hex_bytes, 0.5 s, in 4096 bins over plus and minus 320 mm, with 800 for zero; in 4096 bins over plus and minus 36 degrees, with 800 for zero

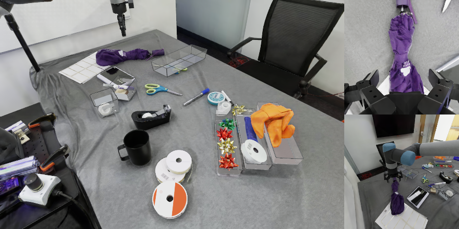R -294 440 1184, 0 100 0, 17 0 -99, 85. Camera 609, -3 68 74, 100 5 0

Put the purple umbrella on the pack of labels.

done
